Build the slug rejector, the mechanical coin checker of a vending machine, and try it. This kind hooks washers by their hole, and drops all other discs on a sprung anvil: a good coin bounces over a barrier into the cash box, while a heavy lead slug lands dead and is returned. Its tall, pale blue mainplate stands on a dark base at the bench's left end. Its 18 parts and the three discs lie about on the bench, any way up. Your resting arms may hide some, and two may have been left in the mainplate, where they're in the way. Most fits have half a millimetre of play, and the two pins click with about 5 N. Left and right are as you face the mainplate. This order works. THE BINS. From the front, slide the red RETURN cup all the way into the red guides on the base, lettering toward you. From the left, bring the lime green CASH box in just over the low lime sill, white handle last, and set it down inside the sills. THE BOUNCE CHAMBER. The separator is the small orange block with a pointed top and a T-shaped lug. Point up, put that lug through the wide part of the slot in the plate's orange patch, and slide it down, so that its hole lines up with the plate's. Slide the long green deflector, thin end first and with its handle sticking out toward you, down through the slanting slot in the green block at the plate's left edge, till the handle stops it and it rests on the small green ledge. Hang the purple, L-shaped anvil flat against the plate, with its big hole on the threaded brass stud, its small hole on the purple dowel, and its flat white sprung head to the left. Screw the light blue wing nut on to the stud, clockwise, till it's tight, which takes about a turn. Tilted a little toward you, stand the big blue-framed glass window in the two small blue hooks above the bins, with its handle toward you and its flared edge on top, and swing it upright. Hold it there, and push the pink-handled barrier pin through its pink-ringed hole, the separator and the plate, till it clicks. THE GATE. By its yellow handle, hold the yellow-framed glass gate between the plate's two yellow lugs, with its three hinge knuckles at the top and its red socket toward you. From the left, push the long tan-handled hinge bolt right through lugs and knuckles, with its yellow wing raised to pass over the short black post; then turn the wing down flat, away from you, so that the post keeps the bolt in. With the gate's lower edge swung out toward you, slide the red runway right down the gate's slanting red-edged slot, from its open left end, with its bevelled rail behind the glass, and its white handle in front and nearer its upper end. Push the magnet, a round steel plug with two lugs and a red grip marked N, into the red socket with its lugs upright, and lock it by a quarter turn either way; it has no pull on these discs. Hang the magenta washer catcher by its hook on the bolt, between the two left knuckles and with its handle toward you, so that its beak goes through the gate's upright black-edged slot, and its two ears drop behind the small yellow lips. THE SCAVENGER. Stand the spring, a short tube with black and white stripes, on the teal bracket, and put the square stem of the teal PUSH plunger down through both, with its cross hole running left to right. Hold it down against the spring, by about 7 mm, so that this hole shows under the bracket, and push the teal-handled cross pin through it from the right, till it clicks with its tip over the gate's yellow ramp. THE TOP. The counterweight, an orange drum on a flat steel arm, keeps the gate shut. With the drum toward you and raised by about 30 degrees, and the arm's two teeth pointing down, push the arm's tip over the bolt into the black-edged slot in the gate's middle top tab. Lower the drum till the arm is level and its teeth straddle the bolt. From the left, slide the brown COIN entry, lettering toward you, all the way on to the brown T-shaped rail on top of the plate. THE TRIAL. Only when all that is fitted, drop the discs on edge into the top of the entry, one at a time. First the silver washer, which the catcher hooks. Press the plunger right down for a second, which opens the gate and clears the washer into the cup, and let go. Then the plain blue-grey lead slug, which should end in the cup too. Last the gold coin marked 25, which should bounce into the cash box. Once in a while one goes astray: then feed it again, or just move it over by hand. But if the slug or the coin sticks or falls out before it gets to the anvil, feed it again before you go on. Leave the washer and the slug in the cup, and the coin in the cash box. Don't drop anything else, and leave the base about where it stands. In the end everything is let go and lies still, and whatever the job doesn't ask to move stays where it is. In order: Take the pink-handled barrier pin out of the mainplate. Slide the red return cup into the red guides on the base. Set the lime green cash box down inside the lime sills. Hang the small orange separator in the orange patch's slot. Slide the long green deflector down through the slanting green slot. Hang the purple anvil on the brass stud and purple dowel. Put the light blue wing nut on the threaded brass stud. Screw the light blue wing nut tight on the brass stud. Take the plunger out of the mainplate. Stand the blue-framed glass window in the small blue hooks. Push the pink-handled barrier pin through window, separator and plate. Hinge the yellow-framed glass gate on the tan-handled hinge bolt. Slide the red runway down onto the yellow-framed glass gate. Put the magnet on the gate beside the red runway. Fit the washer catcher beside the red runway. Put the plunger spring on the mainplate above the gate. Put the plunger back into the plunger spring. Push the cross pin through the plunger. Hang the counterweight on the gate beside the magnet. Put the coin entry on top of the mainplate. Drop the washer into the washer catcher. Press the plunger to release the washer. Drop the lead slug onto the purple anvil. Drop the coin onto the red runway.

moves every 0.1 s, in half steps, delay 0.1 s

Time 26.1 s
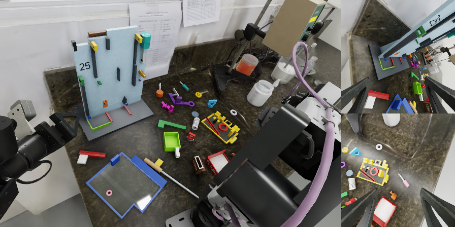C548 R601608342530582549582504444073 L453614327523534591569428510090

R452514460494576499511
R451522455495576497507
R472520460497560496500
R477526459501554494506
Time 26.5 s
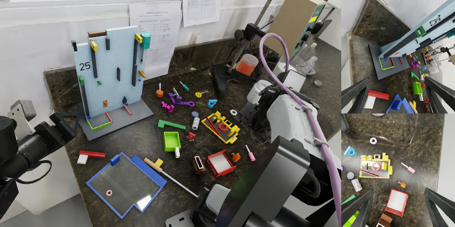C548 R588612339538586536566502425083 L453614327523534591569428510090

R475532459503548493506
R458540463505542494500
R457542464507538494500
R462546462507536494500
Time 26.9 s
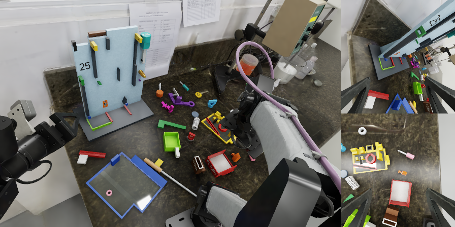C548 R580619333541587527555500416089 L453614327523534591569428510090

R464548463508534493500
R481532474508528493500
R484530477508526493500
R485528480511522492500
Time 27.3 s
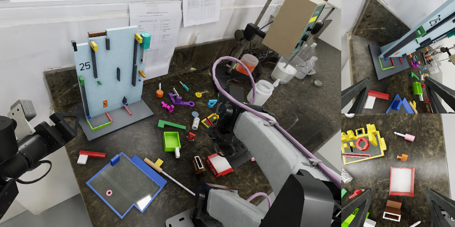C548 R572626328542588523547500412089 L453614327523534591569428510090

R480534477508518493500
R484530482508516493500
R493520488506514492500
R498516490504508491500
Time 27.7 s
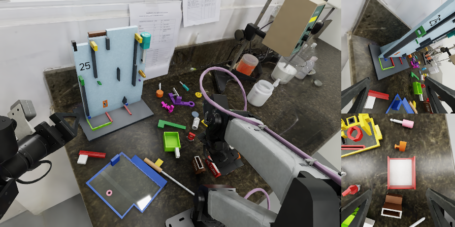C548 R567632325542588521544500410089 L453614327523534591569428510090

R502514492502506490500
R503512493502504490500
R503510495503504488500
R503510495503502488500
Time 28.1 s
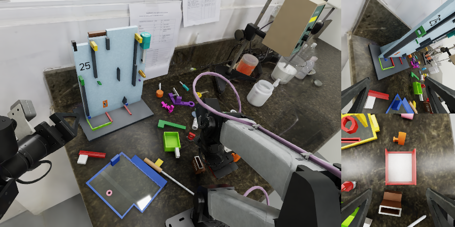C548 R564635324542589520545499411089 L453614327523534591569428510090

R504510495503502488500
R507508494504502491500
R510504498505504489500
R511500501507504490500
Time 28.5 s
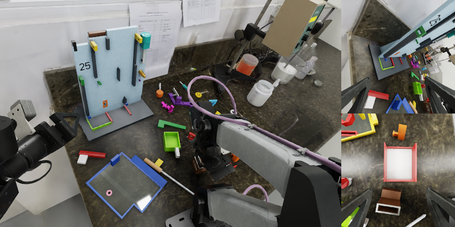C548 R563637322542589519546497411089 L453614327523534591569428510090

R512498503507504490500
R514498502507504490500
R514498502505502489500
R515498501505502489500
